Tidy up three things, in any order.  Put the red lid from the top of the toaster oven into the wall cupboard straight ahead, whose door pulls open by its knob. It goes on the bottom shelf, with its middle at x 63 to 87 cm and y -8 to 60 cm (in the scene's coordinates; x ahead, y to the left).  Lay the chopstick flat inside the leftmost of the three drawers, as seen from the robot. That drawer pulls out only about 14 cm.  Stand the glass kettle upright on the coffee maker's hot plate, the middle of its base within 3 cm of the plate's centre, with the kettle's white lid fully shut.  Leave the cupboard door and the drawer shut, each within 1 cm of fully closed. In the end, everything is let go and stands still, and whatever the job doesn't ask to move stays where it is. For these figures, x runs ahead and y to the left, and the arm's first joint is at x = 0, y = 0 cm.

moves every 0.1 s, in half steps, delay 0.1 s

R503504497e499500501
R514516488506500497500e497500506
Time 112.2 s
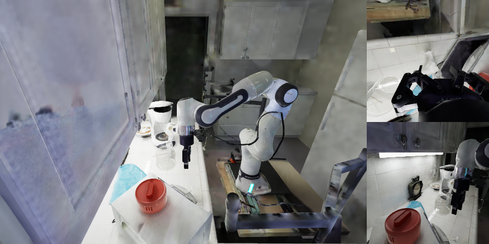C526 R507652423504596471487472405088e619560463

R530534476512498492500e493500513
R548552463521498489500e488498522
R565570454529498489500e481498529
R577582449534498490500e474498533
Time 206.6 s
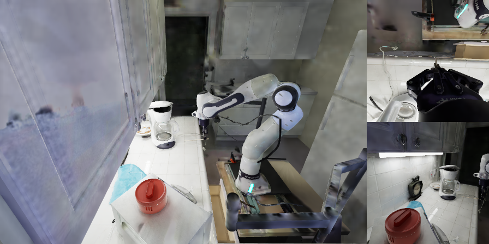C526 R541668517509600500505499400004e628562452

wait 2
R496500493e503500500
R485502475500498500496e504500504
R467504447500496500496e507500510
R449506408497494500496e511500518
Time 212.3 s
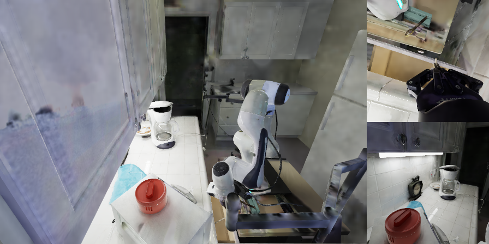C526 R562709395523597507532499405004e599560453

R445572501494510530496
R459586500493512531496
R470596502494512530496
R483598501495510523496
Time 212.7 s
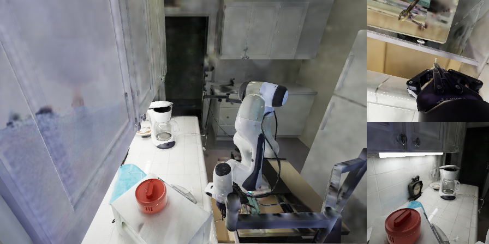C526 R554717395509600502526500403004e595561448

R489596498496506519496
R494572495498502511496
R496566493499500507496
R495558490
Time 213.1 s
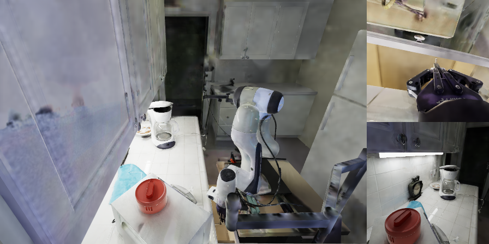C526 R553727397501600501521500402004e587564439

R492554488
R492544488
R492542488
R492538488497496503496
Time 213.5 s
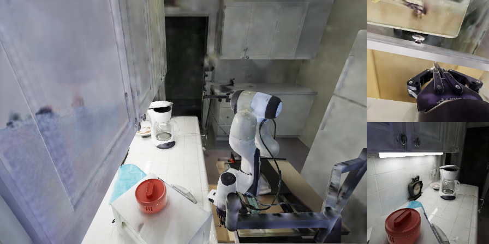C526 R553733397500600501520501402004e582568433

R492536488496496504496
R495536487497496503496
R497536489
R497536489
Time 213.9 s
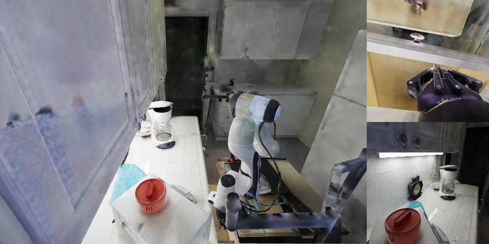C526 R553737397499600500520500402004e580570429

R495532487
R497526489
R497520489
R497516489
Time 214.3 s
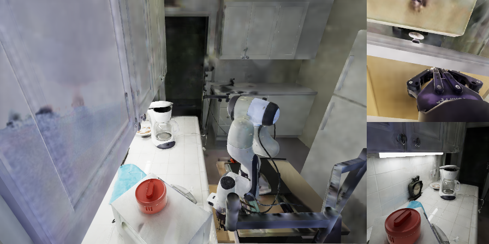C526 R553739397500600501520501402004e578572427

R497514489
R497512489
R497512492
R498510496
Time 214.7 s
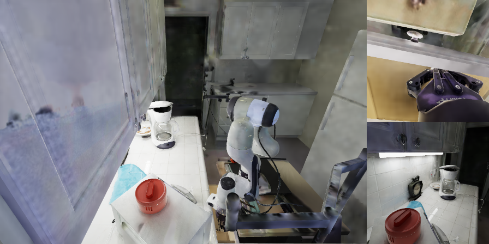C526 R552740396499600500521500402004e577573426

R500506497
hold
hold
hold
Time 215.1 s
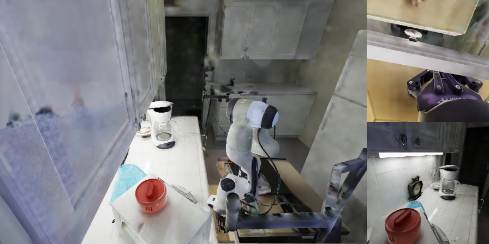C526 R552742395499600500522500402004e576575424

R500496500
R499496501
R499496501
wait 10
R503498503
R503500503
R504500504
R504500504501500501514
R503498503501500501512
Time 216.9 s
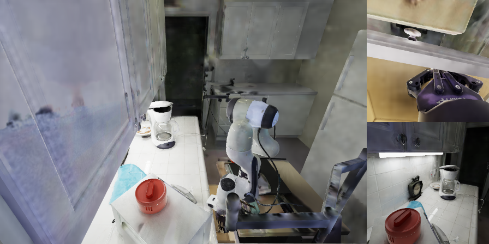C526 R552741395498600499522500402004e577574424

R501472501500500500511
R501444499
R501416501501502499500
R504396504503506500500
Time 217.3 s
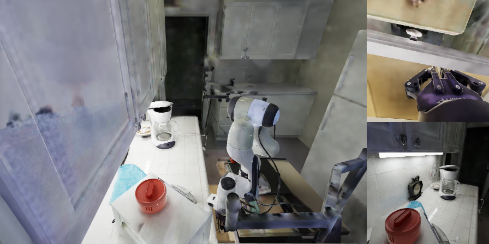C526 R552740395498600500522500402016e578573426

R506380508507514501500
R509374514511520502500
R513370515513524504500
R515370516513528504500
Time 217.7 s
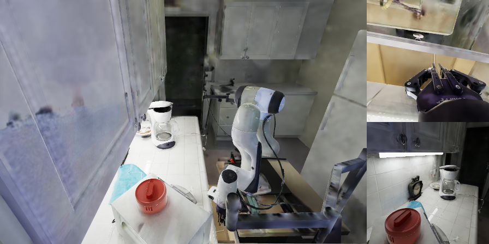C526 R551723396498600504516505401016e590563442

R528382520513526501500
R540394521514526497500
R563428520514518491500
R577458514511512488500
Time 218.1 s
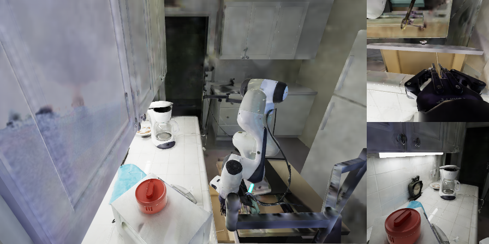C526 R554707400499599513503513401016e601559459

R580482508508508486500
R562496503505504488500
R551500501505504488500
R545500498505504488500
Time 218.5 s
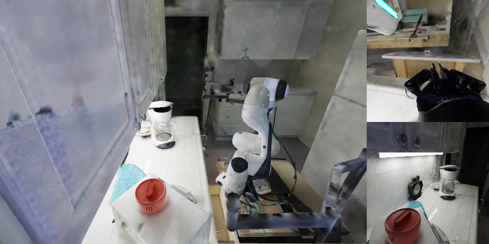C526 R563703402504598517501517401016e605559467

R544498497504504490500
R541498494504502490500
R538496494503502491500
R534496493503502491500
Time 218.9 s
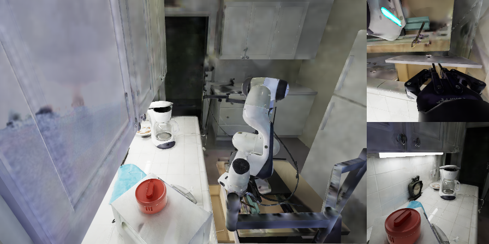C526 R568704403508598519501519402016e606559467

R532496495501502493500
R531496493501502493500
R528496493501502493500
R524496492500502494500
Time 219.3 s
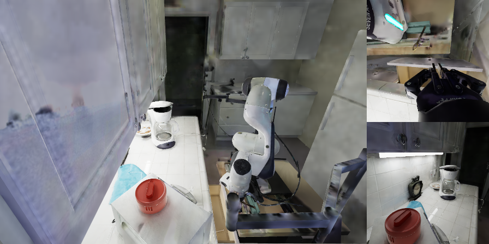C526 R571704404510597521501521402016e606559468

R519496491500502494500
R515496490
R514496488
R514498488
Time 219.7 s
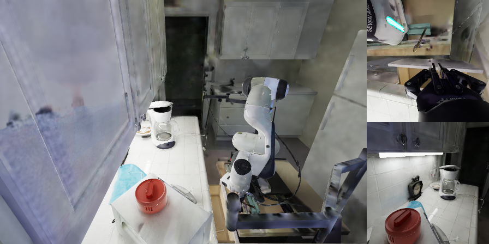C526 R572704405511597521501521402016e606559468

R514498488
R510498490
R504498493
R500498494
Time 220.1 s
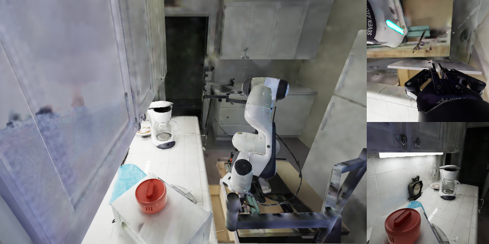C526 R573703404512597521500521402016e606559468

R497498494
R497498497
hold
hold
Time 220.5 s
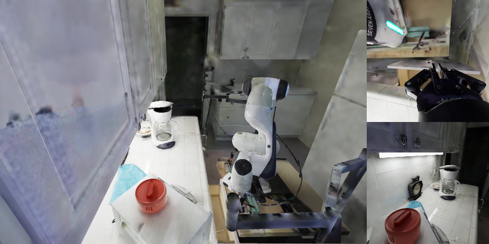C526 R574703403512597520500521402016e606559468

hold
hold
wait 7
R497532500
R496562499500500503500
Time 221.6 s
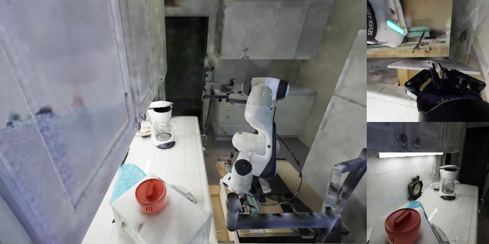C526 R574703403513597521501521402016e606559467

R494562497
R496582499
R496592499497500506500
R497576497497500506500
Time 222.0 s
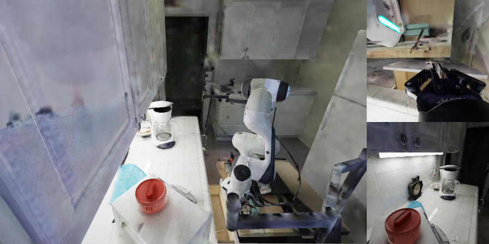C526 R573711403512597521501522402016e602559459

R484574499498498514500
R470570497497496524500
R450558495497494538500
R442548495496492545500
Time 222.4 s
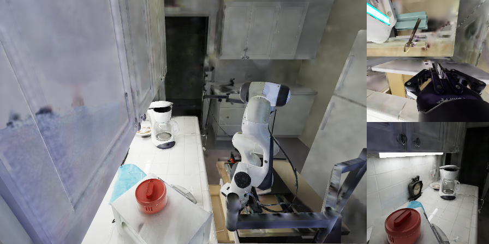C526 R572720404509597522501522402016e597560448

R500500500500500500500
R500500500
R507500498
hold
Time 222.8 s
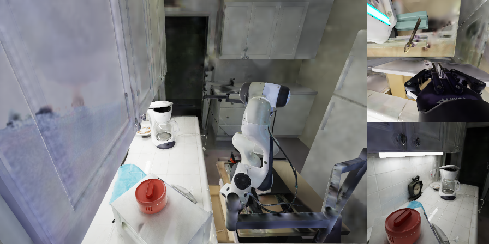C526 R571721404509597523501523403016e597561447

hold
hold
R496502499499498504500
R490504499497496509500
R484506496498496511500
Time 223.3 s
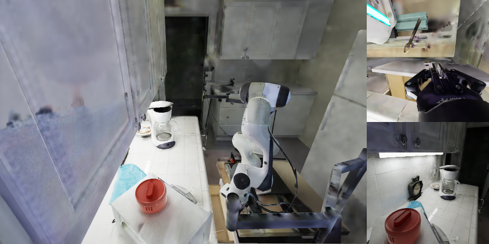C526 R572721404509597523501523403016e597561447

R480510495496496516500
R473514494494498521500
R467518494494498524500
R457524493491498530500
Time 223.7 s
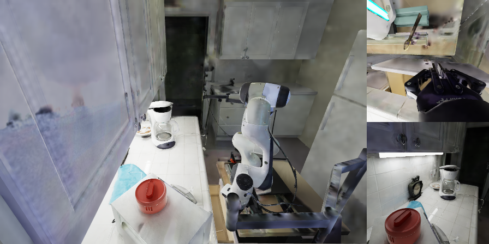C526 R569721404503597524503524403016e596561446

R447528492491498536500
R439530489489496539500
R436534487489496539500
R430536484491496536500
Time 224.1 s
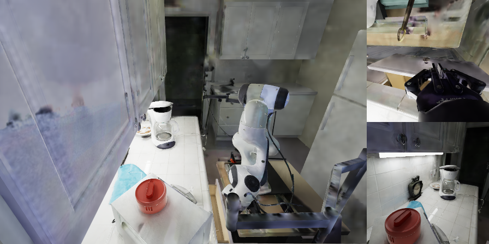C526 R563724404486596523503523403016e594562443

R427538481493496534500
R423542477494496533500
R421542476495494531500
R443534479498496523500
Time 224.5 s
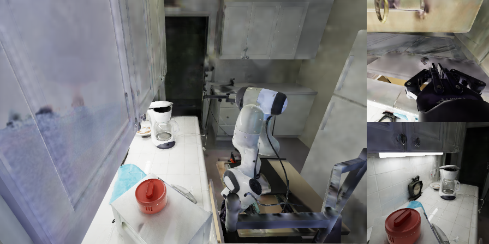C526 R551728403466592520501521402016e589565436

R447532481498496520500
R453528483499496518500
R461524486498496517500
R466522487498496514500
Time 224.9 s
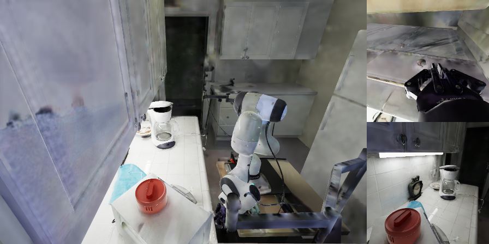C526 R543732402456588520501522402016e586569428

R470520488496496510500
R480516492496496507500
R481514494496498507500
R484512493497498506500
